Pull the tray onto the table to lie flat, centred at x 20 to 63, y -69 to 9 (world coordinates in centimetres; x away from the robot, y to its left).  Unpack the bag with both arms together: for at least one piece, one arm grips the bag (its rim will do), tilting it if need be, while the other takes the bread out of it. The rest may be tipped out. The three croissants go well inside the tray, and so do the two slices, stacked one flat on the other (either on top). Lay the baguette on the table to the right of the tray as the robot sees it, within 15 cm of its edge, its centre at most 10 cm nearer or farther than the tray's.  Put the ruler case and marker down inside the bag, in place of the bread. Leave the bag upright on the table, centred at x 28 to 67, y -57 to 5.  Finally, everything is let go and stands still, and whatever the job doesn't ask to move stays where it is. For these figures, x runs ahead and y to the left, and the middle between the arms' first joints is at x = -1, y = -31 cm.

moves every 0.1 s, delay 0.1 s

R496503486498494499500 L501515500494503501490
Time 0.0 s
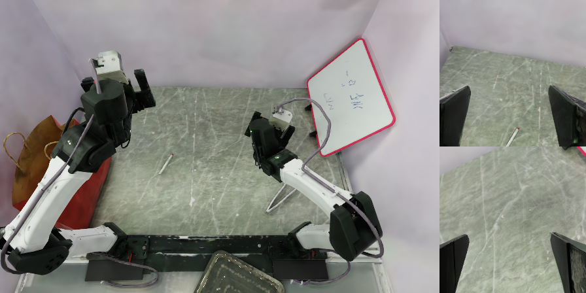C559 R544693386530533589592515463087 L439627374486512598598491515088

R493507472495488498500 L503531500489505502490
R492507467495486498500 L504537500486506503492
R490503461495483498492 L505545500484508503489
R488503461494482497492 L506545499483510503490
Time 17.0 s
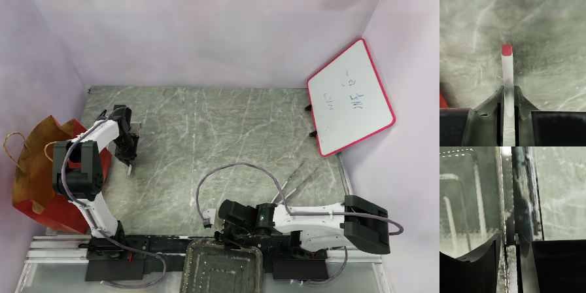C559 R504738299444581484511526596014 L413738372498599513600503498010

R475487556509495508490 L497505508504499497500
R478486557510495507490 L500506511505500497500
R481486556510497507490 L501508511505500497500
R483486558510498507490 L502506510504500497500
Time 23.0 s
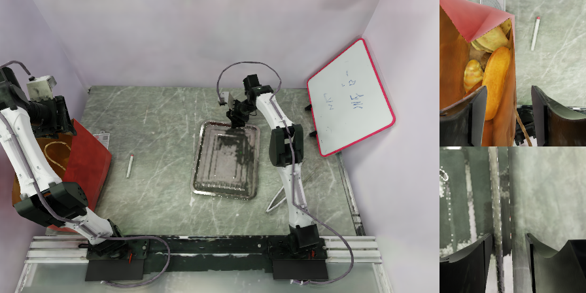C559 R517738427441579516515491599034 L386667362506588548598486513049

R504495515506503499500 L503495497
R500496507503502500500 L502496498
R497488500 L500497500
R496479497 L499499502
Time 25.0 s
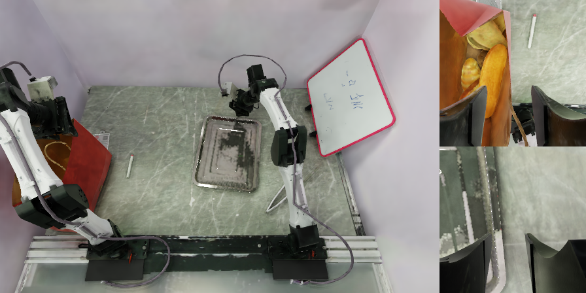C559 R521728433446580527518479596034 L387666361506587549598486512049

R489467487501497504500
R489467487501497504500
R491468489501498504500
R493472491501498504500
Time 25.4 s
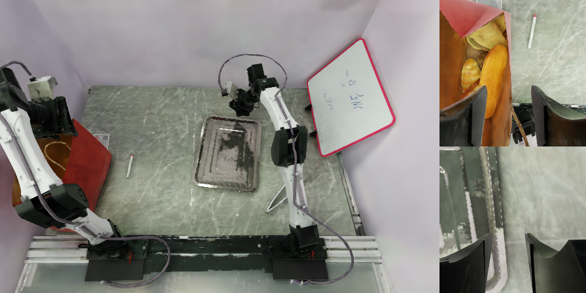C559 R521724432446579528518479596034 L387666361506587549598486512049

R492482493500498504500
R493495495499498503500
R495504498
R497506500
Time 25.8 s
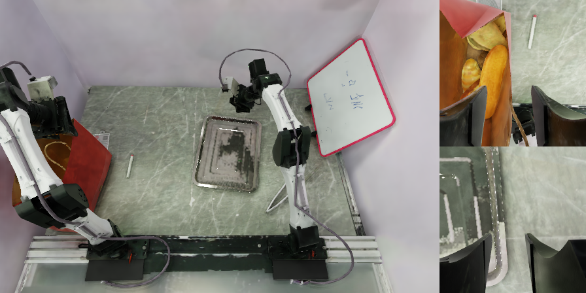C559 R519718430443577528517478596034 L387666361506587549598486512049

R500506501
R501506502
R501506503
R501506503
R501506503
R501506503
R501506502
R500506502
R500505502
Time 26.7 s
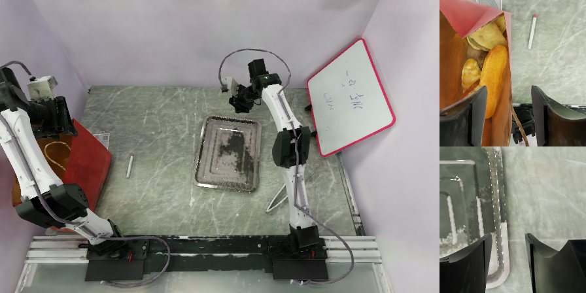C559 R519718429442577527517479596034 L387666361506587549598486512049

R500504502
R500502502
R500498501
R500497501
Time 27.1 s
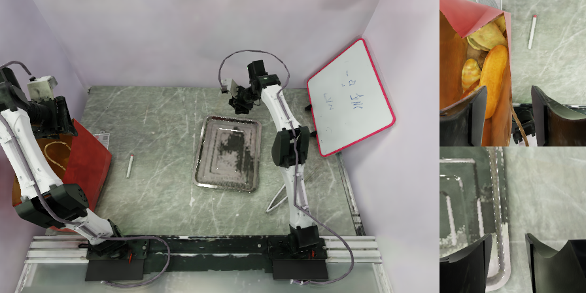C559 R519720430443578526517480597034 L387666361506587549598486512049

R501497501
R501497501
R501498500
R500498499
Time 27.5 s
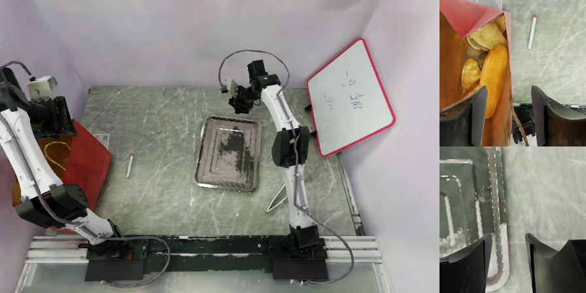C559 R519720430442577527517479596034 L387666361506587549598486512049

R500498499
R500498499
R501498499
R501498499 L502513501494500500495
R501498499 L505526502488500499495
L506538502482500498490
L508546502480500496494
L506539500483499496495
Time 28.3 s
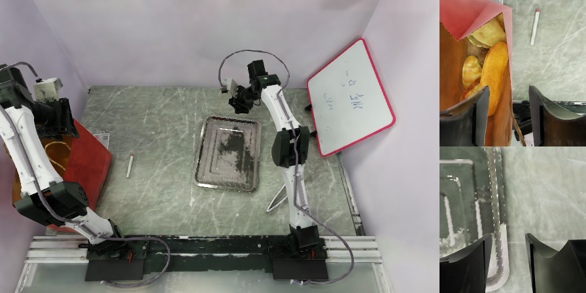C559 R519720430442577527517479596034 L388672362507592539599488512040

L505532497486498497495
L505525497489499498495
L506525496490499498500
L506522497491499498500
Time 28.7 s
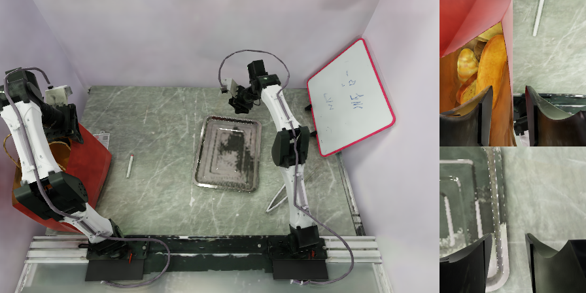C559 R519720430442577527517479596034 L388679362507595530598488513035

L505521497492499498494
R500498500 L505518498493499498494
R500498500 L506519497492499497500
R500497500 L507519497492499497500
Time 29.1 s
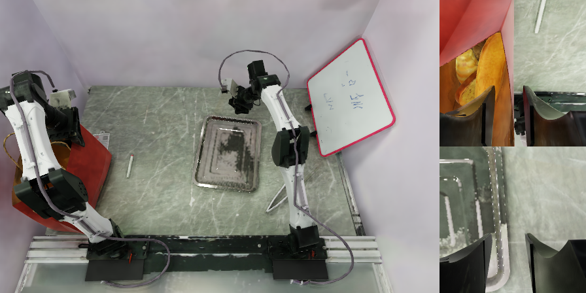C559 R519720430442577527517479596034 L388683361508596526598488513030

R501498500 L507519497491500497500
R501498500 L507520496491500497500
R501498500 L506516496493499498500
R500498500 L506514495494499498500
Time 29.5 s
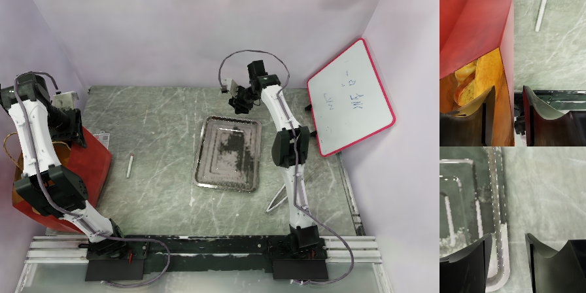C559 R519720430442577527517479596034 L388686362509597522598488513030

L506510495495499498500
L506509496495499498500
L507508496495499498500
L507508496495499498470
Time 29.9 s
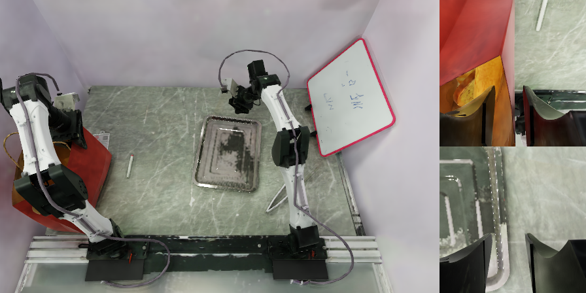C559 R519720430442577527517479596034 L388686362508597522598488513030

L506508496496499498470
L504506496497499498480
L501504496
L501504496
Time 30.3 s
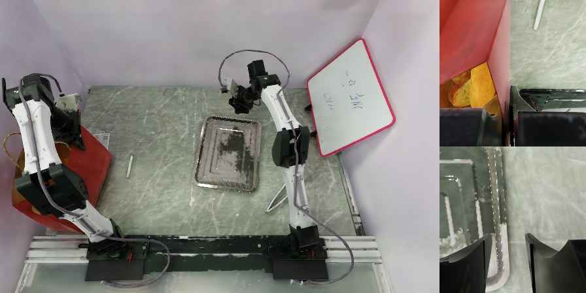C559 R519720430442577527517479596034 L390687361509597520598488514003

L501504496
L501503496
L501502496
L501501497
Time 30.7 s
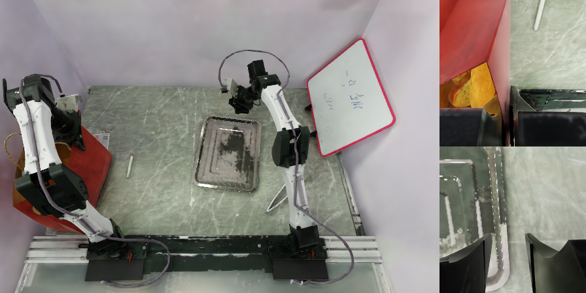C559 R519720430443577527517479596034 L390688361509597520598488514003

L500501497
L500501498
L500501498
L500501498
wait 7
R501498493498505505500 L501489499502500500498
R501498485496510510500 L501477499506500500498
R501498478494514515506 L503464502511501500498
R497492482496516519506 L506451504516501500498
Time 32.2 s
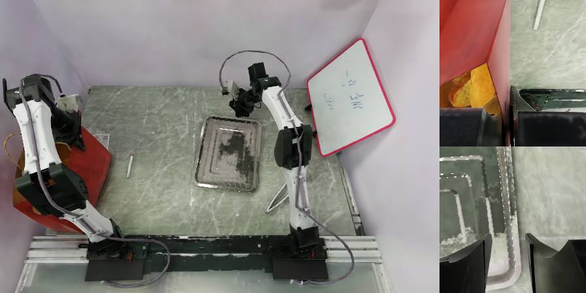C559 R520721423443578525524487596035 L390687361511598519598486515003

R495491490498517521508 L512442513522502501498
R496496492497516522500 L517438521527502502498
R497500495496513519500 L518445521526503502498
R497501493496512518500 L524445521526504502498
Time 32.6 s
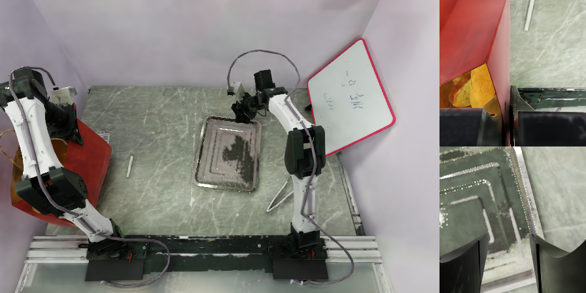C559 R520718417436570533541495591043 L392677363512595529598483515003

R497500491496512518500 L528442523528504503498
R497501489496511516500 L526441522528504504498
R497498488496511517507 L528438525530504504498
R497497490497512518507 L529437528532504504498
